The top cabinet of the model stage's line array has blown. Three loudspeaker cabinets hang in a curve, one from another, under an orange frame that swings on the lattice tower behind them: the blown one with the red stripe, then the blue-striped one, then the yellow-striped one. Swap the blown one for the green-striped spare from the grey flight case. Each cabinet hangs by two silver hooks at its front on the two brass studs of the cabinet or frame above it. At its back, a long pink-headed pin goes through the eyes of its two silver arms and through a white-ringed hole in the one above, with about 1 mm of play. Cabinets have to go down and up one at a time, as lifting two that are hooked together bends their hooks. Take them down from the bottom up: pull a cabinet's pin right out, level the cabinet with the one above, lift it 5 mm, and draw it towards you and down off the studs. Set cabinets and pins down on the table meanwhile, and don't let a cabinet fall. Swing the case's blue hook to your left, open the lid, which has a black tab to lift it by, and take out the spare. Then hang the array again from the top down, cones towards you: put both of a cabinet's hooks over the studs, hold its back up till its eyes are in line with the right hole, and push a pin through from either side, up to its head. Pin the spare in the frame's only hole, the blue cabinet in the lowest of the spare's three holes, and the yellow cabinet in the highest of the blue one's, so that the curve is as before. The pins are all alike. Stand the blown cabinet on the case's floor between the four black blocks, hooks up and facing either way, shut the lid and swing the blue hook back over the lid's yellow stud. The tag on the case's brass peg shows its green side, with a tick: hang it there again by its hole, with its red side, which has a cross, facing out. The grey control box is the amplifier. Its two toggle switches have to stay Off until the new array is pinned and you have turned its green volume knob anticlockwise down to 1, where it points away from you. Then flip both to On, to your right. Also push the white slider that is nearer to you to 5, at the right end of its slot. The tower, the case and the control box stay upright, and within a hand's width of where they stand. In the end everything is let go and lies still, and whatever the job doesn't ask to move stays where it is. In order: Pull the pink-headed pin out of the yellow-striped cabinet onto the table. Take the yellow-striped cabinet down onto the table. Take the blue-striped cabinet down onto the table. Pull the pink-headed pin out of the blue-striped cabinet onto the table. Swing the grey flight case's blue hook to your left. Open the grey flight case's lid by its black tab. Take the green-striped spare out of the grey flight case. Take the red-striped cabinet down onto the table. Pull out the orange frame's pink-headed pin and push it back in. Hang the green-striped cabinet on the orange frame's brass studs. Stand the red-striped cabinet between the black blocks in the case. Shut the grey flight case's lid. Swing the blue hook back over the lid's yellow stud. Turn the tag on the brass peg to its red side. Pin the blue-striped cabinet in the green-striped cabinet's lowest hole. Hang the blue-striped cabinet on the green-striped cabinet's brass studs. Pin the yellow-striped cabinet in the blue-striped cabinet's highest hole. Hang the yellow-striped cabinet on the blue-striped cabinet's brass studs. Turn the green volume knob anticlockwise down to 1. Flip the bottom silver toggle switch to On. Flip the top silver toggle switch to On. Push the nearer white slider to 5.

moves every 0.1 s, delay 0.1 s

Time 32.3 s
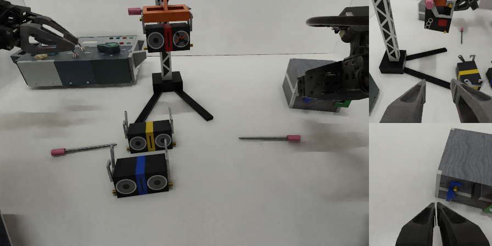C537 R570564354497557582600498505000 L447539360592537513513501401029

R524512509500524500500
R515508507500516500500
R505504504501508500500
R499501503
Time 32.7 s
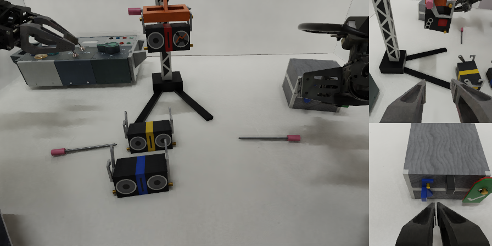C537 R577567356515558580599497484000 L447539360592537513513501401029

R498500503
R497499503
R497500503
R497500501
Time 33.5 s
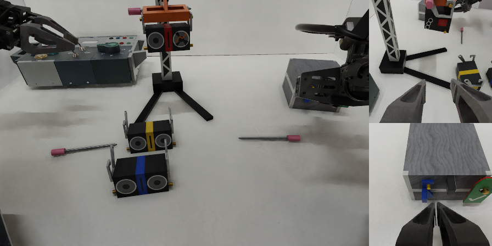C537 R576568356515557581599498483000 L447539360592537513513501401029

R501504508
R501509515500500502500
R499508515
R498506511
R493503507
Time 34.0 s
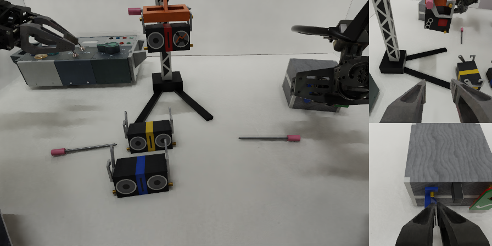C537 R575570361514557581599499483000 L447539360592537513513501401029

R491503504
R488502503
R489502502
R492502501
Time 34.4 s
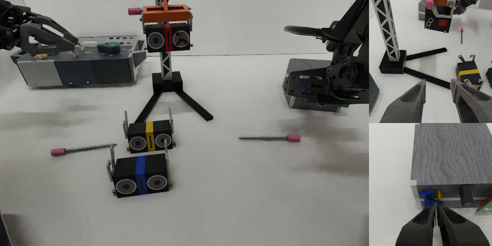C537 R573570362515557581598500482000 L447539360592537513513501401029

R495501501
R501492492
R505484483498499499500
R507482483494501508514
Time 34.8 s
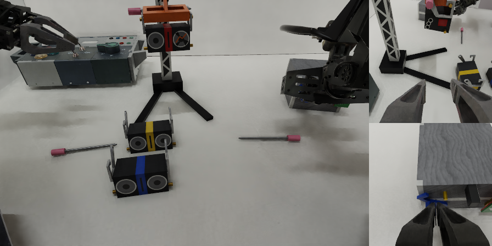C537 R572568361514557581599500483000 L447539360592537513513501401029

R508485487489503516507
R512488492485504518507
R512490494484503515500
R510490497483500510506
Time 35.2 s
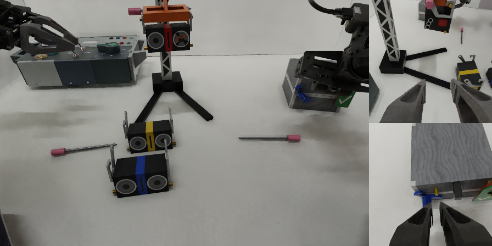C537 R574564357504571570596516478009 L447539360592537513513501401029

R509489501483497506505
R510488502482496502507
R511487502482495498505
R511486503483494495507
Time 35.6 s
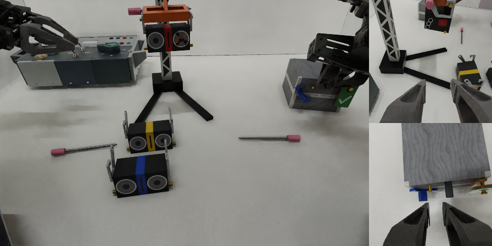C537 R576561356498585553596516477016 L447539360592537513513501401029

R511486503484494495505
R512486503484493492508
R512486503484493490506
R509489504490495492500
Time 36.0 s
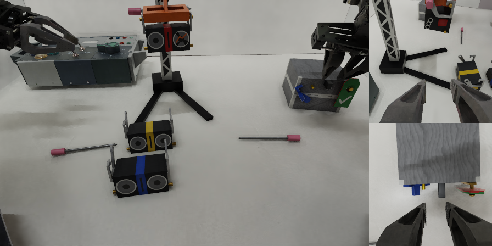C537 R580556356503594534598504482025 L447539360592537513513501401029

R505494503495497496500
R502497502
R502498503
R502498503
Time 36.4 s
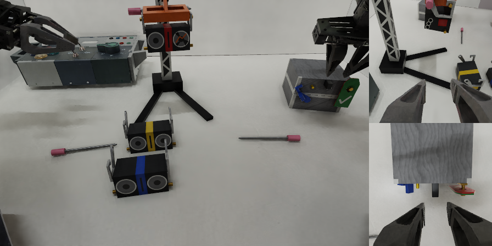C537 R581555356505595530599500483026 L447539360592537513513501401029

R502498503
R501498502
hold
hold
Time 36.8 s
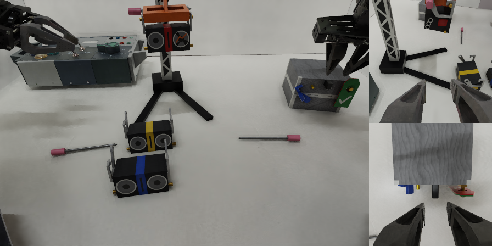C537 R581555356505595530599500484026 L447539360592537513513501401029

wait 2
R501513504
R503525507501501501500
R503527508
R503524506
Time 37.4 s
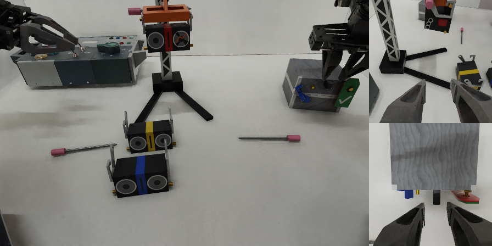C537 R581561359504595531599500485026 L447539360592537513513501401029

R502514503500501500483
R501506501500501500483
R501501500500501500490
hold
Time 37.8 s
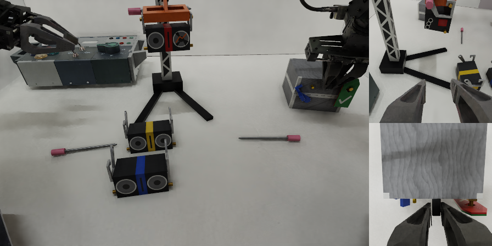C537 R581564359505595531599500485010 L447539360592537513513501401029

hold
hold
hold
hold
R501495502502501500500
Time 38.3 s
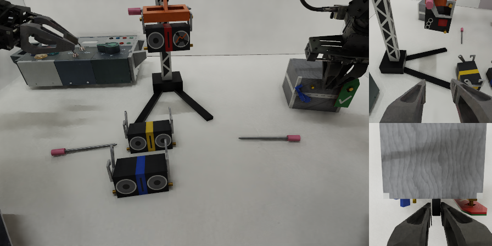C537 R581564359505595531599500484010 L447539360592537513513501401029

R501490504504500499500
R502481507508500499500
R502473510511500498500
R502469513513500498500
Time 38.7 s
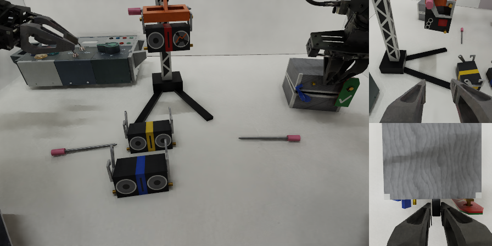C537 R582560362506593537599500483010 L447539360592537513513501401029

R502468514513499497500
R502470516503499499500
R502470518494499501500
R503470523484499504500
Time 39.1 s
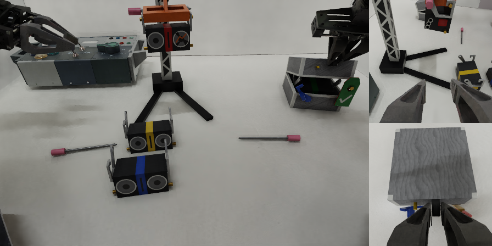C537 R583550368508591541599499484010 L447539360592537513513501401029

R503473526478500506500
R504478527475500506500
R504480529474500506500
R504483530474500506500
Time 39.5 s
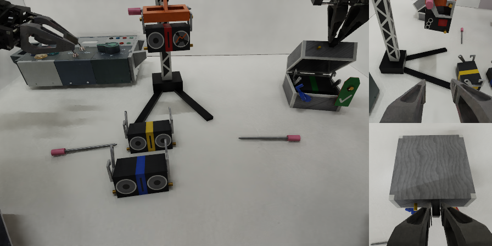C537 R585542377503599514599500484010 L447539360592537513513501401029

R505486532474500506500
R506490533486500504500
R506492534497499501500
R506495535506499499500
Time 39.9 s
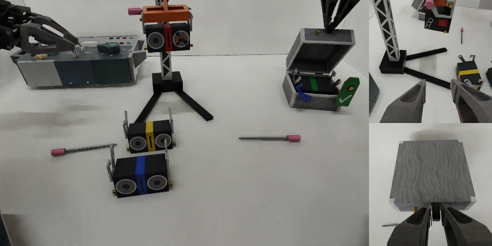C537 R587538388499600493599500483010 L447539360592537513513501401029

R506496536510499499500
R506498536512499499500
R506500536513499498500
R506504535513499498500
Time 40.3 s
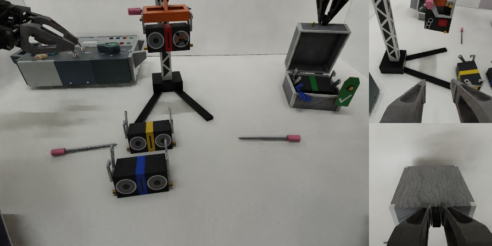C537 R589540400501600505599500483010 L447539360592537513513501401029

R506507535513499498500
R505509531512499498500
R504509527511499498500
R503508520508499498500
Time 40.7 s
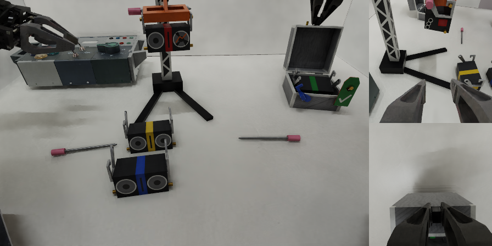C537 R591544412503598519599500483010 L447539360592537513513501401029

R502506515506499499500
R501502508504499500500
R500498504
R500496501501500500517
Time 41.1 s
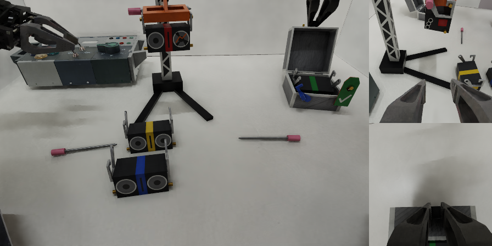C537 R592547415504597524599500484010 L447539360592537513513501401029

R499495500500500500517
R499495500500499500511
R499494500
R499494500
